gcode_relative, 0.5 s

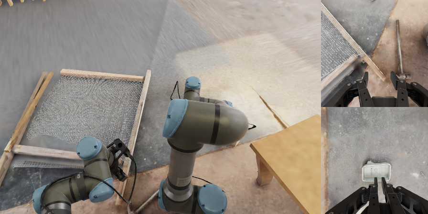R 466 -394 70, 0 0 -100, 100 6 0, 14. L 259 50 192, 9 -25 -96, -94 -35 0, 60. Camera -186 41 1107, 60 -24 -76, -37 -93 0

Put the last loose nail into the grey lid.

T1 G91 G1 X2.9 Y-0.6 Z2.7 A-0.2 B0.3 C0.3 S14.1
T2 G91 G1 X0.0 Y0.0 Z0.0 A0.0 B0.0 C0.0 S60.1
